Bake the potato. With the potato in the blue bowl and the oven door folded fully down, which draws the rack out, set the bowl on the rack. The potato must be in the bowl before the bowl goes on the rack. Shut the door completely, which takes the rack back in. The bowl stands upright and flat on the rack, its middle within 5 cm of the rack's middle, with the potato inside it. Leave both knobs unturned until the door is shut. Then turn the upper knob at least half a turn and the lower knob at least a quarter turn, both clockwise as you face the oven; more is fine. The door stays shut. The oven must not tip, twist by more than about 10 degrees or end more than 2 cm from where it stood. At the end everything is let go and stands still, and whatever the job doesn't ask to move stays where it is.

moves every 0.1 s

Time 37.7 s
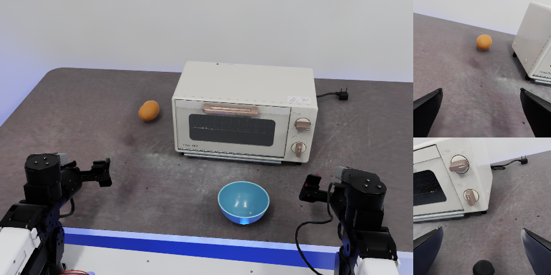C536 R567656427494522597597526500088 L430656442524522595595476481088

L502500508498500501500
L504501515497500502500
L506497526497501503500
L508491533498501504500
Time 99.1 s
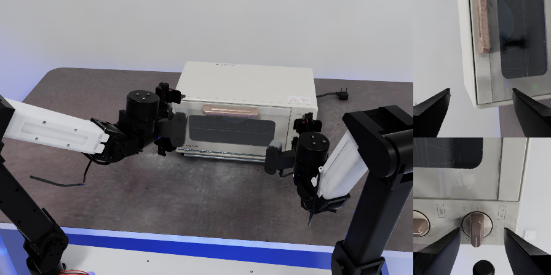C536 R559642462515498599499400498049 L485633464544521587491598482070

L513493515
L513494515
L513494515
L510494511
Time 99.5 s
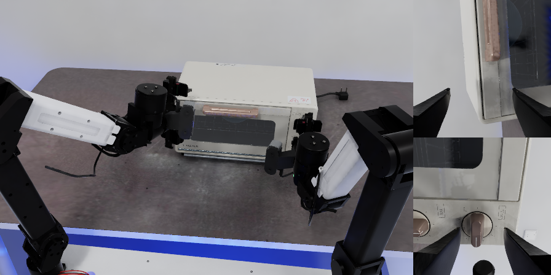C536 R559642462515498599499400498049 L488632470544521587491598482070

L508495509
L506496509
L505496509
L505496508
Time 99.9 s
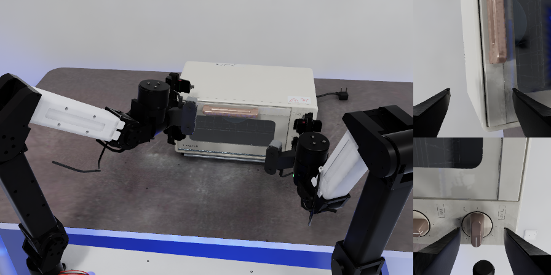C536 R559642462515498599499400498049 L489632473544520587491598482070

L505496505
L505497505
L505497506
L504496505
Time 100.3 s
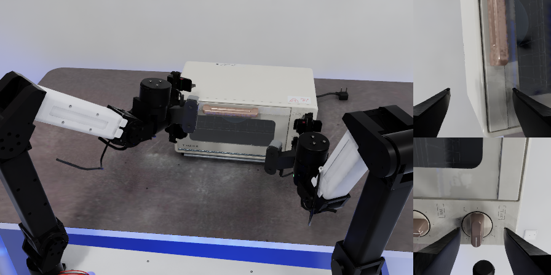C536 R559642462515498599499400498049 L490632475545521587491598481070

L503496504
L502496502
L502496502
L502496502
L502496502
L502496502
L502496502
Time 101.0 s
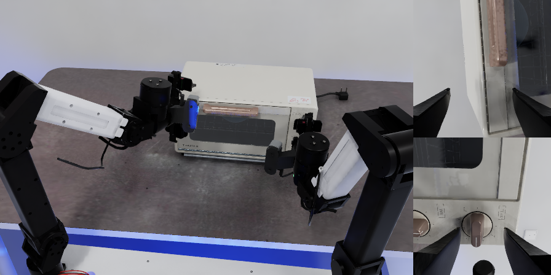C536 R559642462515498599499400498049 L491632475545521587490598482070

L502496502
L501496502
L500495502
L500495502
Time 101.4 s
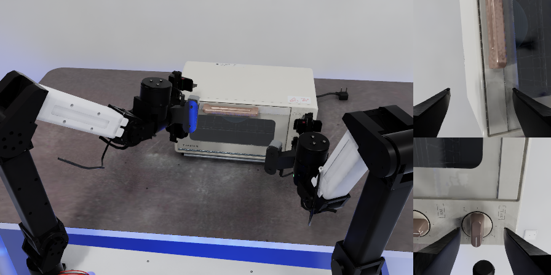C536 R559642462515498599499400498049 L491632475546521586490598482070

L500496502
R498503502500500500460 L497494495
R496506503500500500460 L493493489
R496504503500500500463 L489493479
